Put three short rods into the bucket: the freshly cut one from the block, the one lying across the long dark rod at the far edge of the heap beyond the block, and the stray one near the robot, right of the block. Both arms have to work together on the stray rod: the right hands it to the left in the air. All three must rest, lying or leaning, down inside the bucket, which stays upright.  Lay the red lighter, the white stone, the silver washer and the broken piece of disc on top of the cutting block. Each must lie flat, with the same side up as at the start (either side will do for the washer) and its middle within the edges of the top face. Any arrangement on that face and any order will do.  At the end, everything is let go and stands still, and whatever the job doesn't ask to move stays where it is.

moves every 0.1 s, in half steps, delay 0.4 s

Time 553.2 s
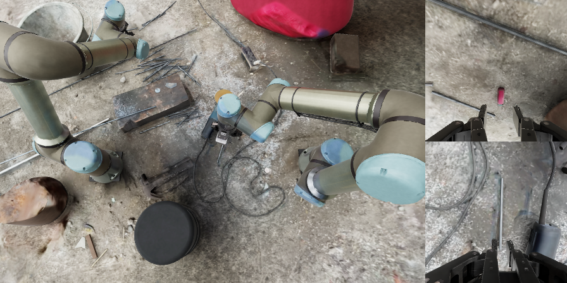C574 R513752329500600501405500530017 L373757462463587532434500425041

L489520507500502502500
L479540515503504503500
L474552519503504503500
L477548516
L484534512
L490522511
L497508505
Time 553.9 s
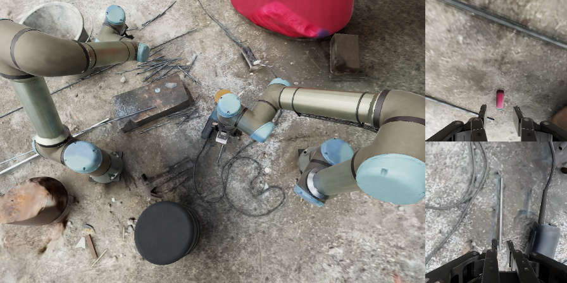C574 R513752330500600502405499530017 L370762464462586534433500426041

L499504502
L500500500500502500460
L500500500500502500460
L500500500500502500460
L500498500500500500475
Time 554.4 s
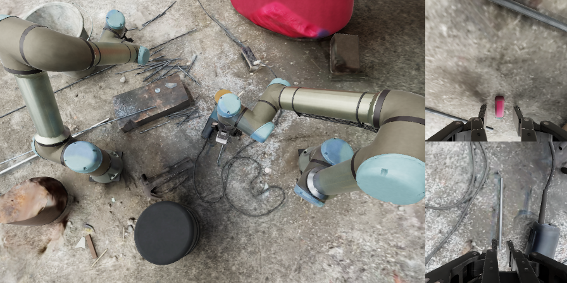C574 R513752330500600502405499530017 L367768466462586535433500426041

L500498500500500500487
L500498500500500500487
L504484499500500500487
L507470496
L512450491
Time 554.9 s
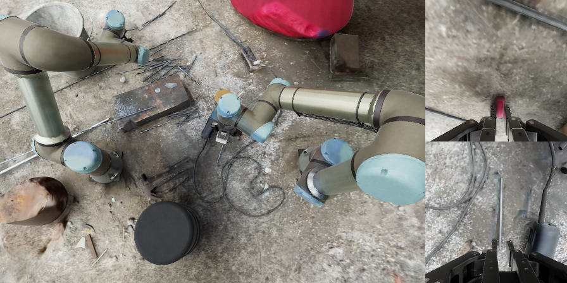C574 R513752330500600502405499530017 L367768466462586535432500427013

L514440488
L508456492
L503480497
hold
hold
L509494471
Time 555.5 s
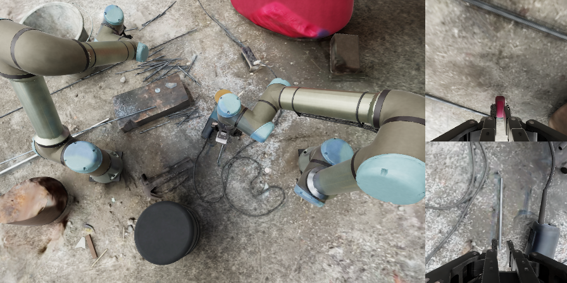C574 R513752330500600502405499530017 L369760464462586535432500427013

L519488442500498502490
L535476397499494502490
L540472375499492502490
L546468359500492500490
L544468360500494500490
L546468359500494500490
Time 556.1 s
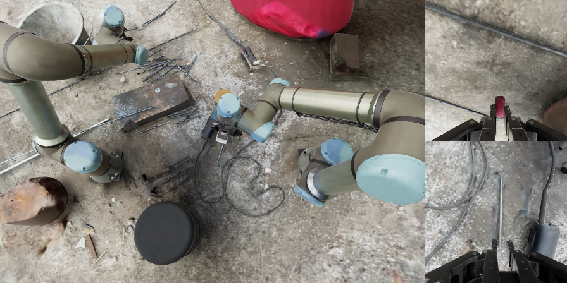C574 R513752330500600502405499530017 L372757457461586534433499426013

L544468360498492500490
L546470359500492500490
L544470360500492500490
L546470357500494500490
L546468357500492500490
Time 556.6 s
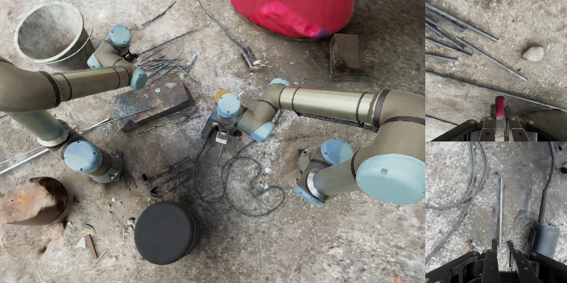C574 R513752330500600502405499530017 L382750425459586531437498422013

L544470360498492500490
L543472362499492502490
L536494386499494502490
L531514406
L516540447
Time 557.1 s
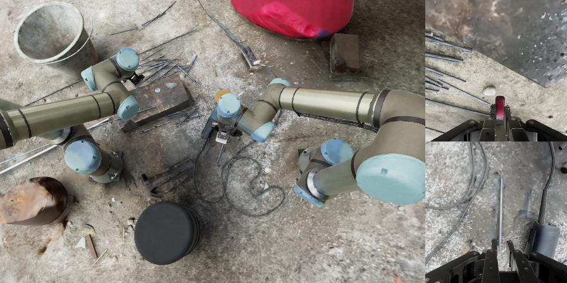C574 R513752330500600502405499530017 L392743393456585528442497418013

L509548471
L501542494
L501530496
L500514498
L500508498
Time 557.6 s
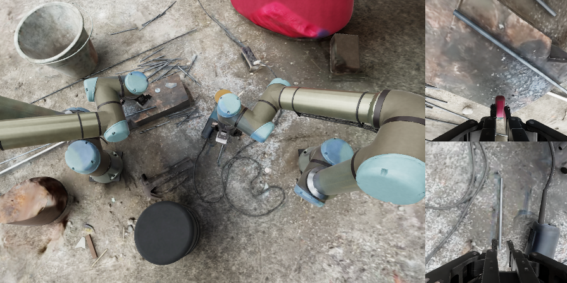C574 R513752330500600502405499530017 L399744371455585526445497417013

L500502500500498500514
L500500500500500500512
L500500500500500500512
L500500500500500500505
hold
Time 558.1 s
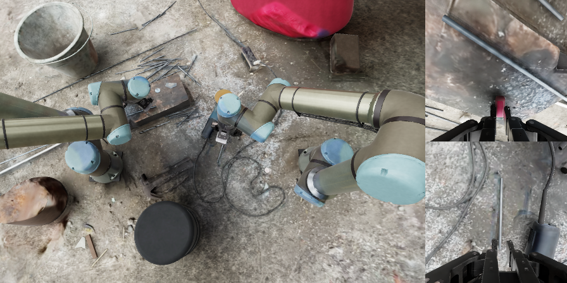C574 R513752330500600502405499530017 L399749371455585526445496417013

hold
hold
hold
L507474496496500493500
L513448493492498485500
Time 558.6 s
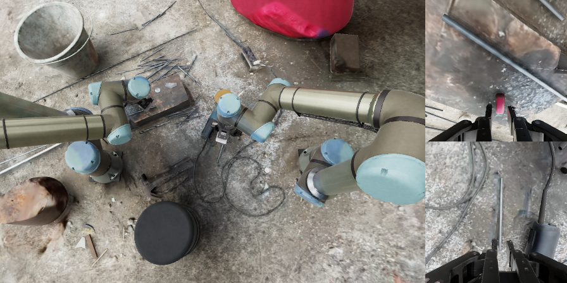C574 R513752330500600502405499530017 L399749371454585526445496416025

L509440510488496476500
L498454527487496472500
L477490565485496471511
L461516587484494469511
L447540612484494467520
L445542614483494465510
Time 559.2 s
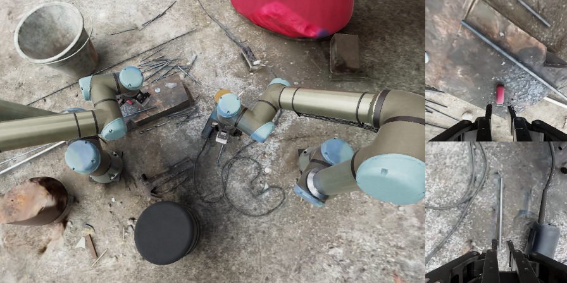C574 R513752330500600502405499530017 L401742371463590521446498416025

L448540607484496469515
L454536598485496473507
L464528574489496478509
L475522558492496483500
L488510528496498491500
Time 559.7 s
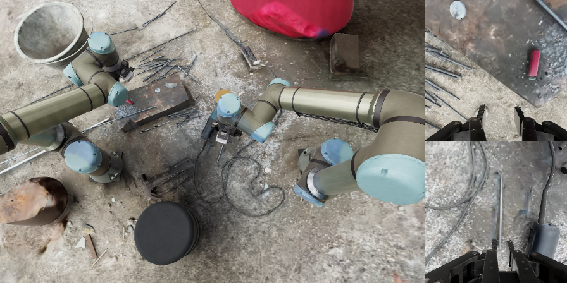C574 R513752330500600502405499530017 L391746393487599508450500414045

L495504512
hold
hold
hold
hold
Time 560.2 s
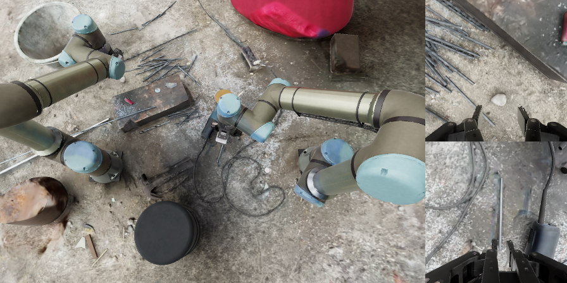C574 R513752330500600502405499530017 L385752407501600501452501412054

R498530500496500499514 L500506500500512500500
R498560500494500499514 L500510500500524502500
R498580499492500500519 L500522500500544502500
R500574498494500499506 L500528498500554502500
R500552498496500499505 L498534499500562500495
R502534500 L498532499500562502495
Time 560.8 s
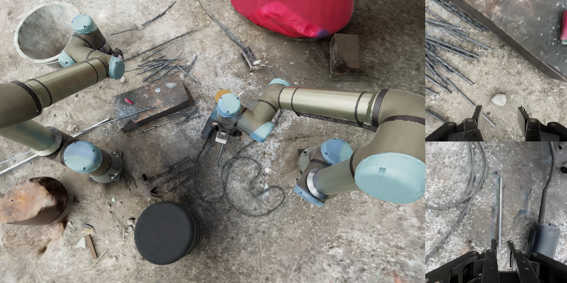C574 R513754330500600501405500530024 L385752407501600501448501414054

R501514498 L498532499500560502493
R501508498 L500532498500560502500
R501504498500500500463 L500528498500552500500
R501504498500502500463 L500522498500546500500
R501502498500502500466 L500526498500526500500
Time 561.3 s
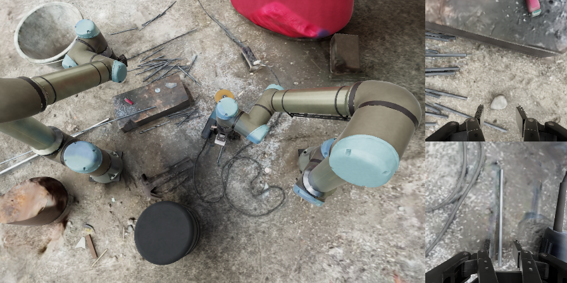C574 R512766330500600497405501530036 L384758407501600501417501445049

R502500500500500500483 L500534500499514502500
R502500500500500500494 L500534500
R500500500500500500494 L500526500
R502486508500502500494 L500514498500500500460
R504470518 L500506498500502500460
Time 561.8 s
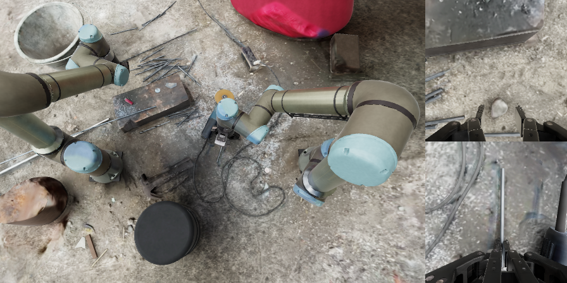C574 R512767330500600497405501531006 L384764407501600501403501476047

R507448531 L500500498500502500460
R509436539 L500498500500500500469
R507456527 L500488500500500500474
R503480514 L500478500500500500474
L500454500500500500474
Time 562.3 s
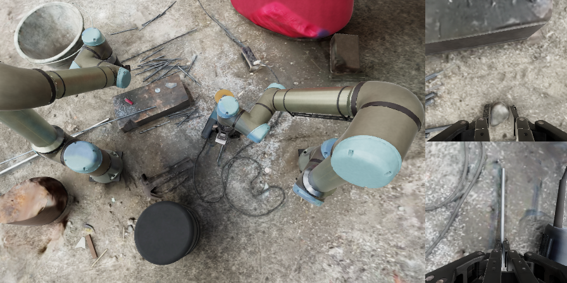C574 R513764331500600497405501531006 L384768407500600501403500478029

L500440500
L500432500
L500434500
L500460500
L500482502
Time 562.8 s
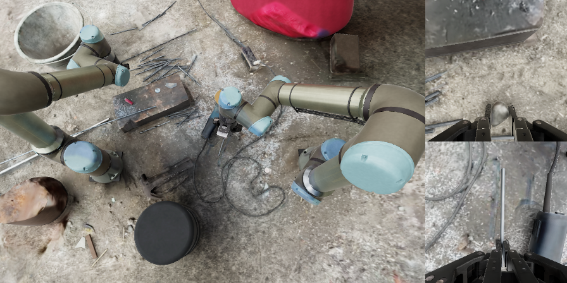C574 R514757335500600497405501531006 L384763406500600500403500478027

hold
hold
L523492486500502500490
L545482473500506500490
L581466452498512500490
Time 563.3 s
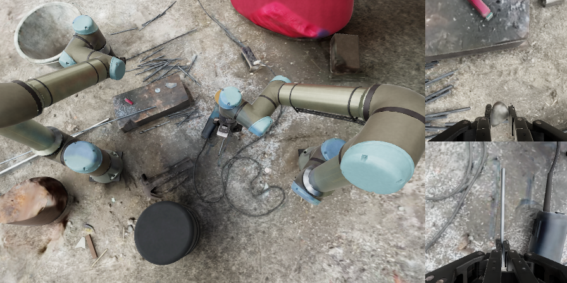C574 R514757335500600497405501531006 L384753406500600501403500478027

L598458444496514501490
L605456423496516501490
L596462411496516501490
L580470407498514500490
L569478411498510500490
L547504431498508500490
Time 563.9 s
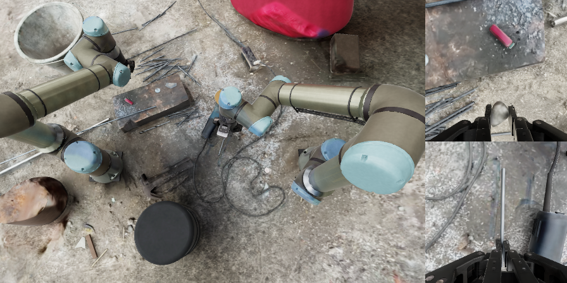C574 R514757335500600497405501531006 L399747398500600499401499484027

L534526446498506500490
L516546473
L509550486
L501542498
L501530498
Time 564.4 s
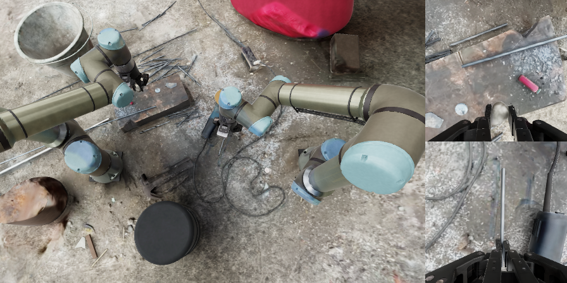C574 R514757335500600497405501531006 L415742379499600497400499494027

L500514498
L500506498
L500502498500502500514
L500500500500502500510
L500500500500502500510
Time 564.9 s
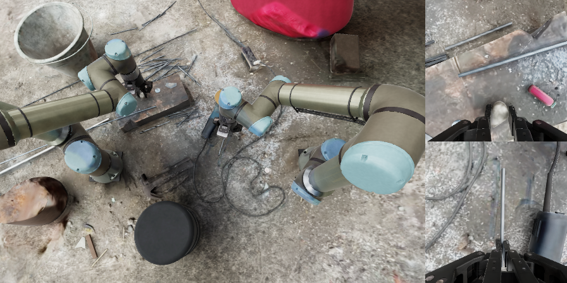C574 R514757335500600497405501531006 L417750377499600497400499494027

L500500500500500500505
hold
hold
hold
R497468503502496508494 L502480500500500492500
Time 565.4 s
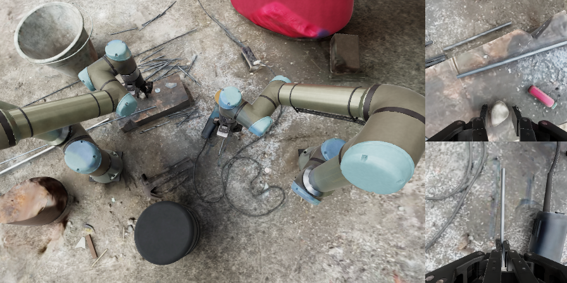C574 R514757335500600497405501531006 L417751376499600497400499495037

R493438504503494514494 L502460500500500484500
R470402522504490526494 L500432500502502475500
R450392541506490532494 L499422502503502470500
R420400569506488535494 L497408503502502467500
R404420579506490532494 L497402503501500463500
R392440590505490530494 L495396503503500462500
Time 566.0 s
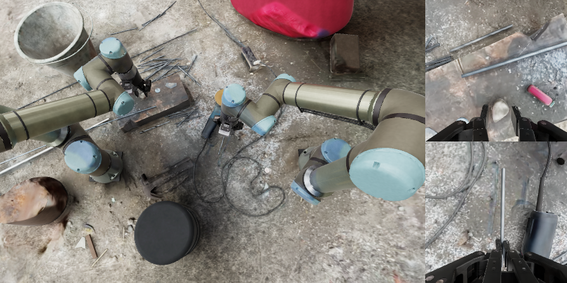C574 R513750336494600498404495528006 L417747376505600497400505495036

R390448590505490530494 L493398504503500460500
R391452592506490532494 L491400504503502462500
R389452593506490532494 L491400504503502462500
R391452592505490530494 L497412505504502466500
R391452592505488530494 L503424503502500467500
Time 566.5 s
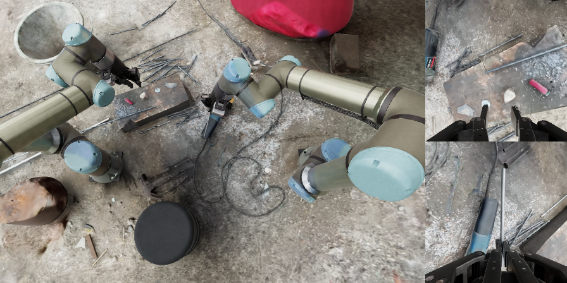C574 R494731352469595501407469520006 L416725377533594499406533497036

R388452591505488530494 L515446503502500473500
R388454589505490530494 L523458503501500477500
R379460577505490530494 L540482503501500487500
R372464568505490530494 L548498503
R377476544505490528494 L549520500
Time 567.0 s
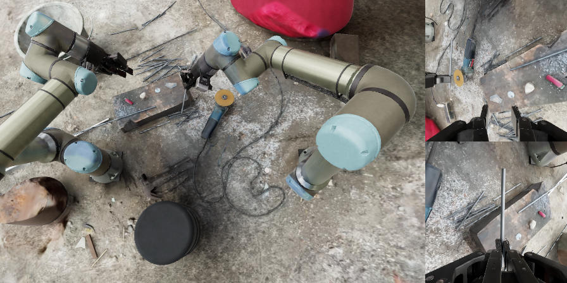C574 R469719374447585502416447510006 L416705378558581501419558498036

R387484525502492526494 L543530500
R417496508502494518494 L535538500
R439498502501494512494 L533536500
R471502499501496506494 L527534502
R487502497 L525530500
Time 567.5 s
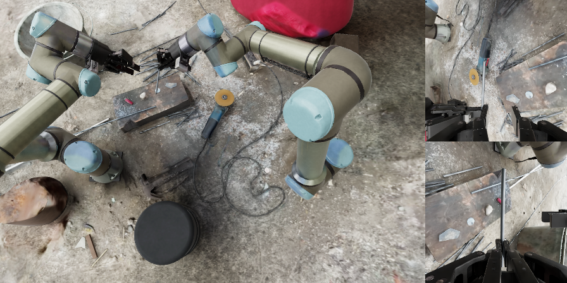C574 R441711389428570500430428501006 L425703378565576501424565499036

R498502499 L518524500
L516522498
L508512500500502500464
L504508499500502500464
L500502500500502500464
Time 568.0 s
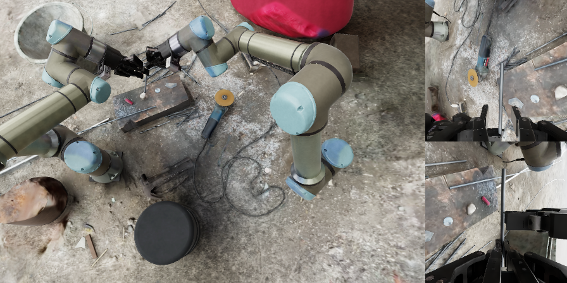C574 R432710390423564499436423498006 L431710379565576501424565499036

L500500500500500500480
L500500500500500500494
L500500500500500500494
L500500500500500500494
hold
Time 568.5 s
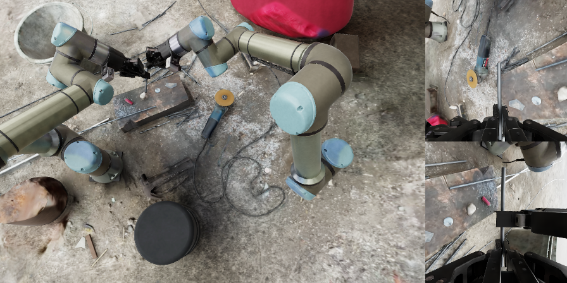C574 R432711390423564499436423498006 L433712378565576501424565500007

R501500498500500500540
R502498500500500500540
R518486500500500500540
R535470500500500500534
R574452499501502496530 L473492515499500504494
R599446495500502492517 L447486527500500508494
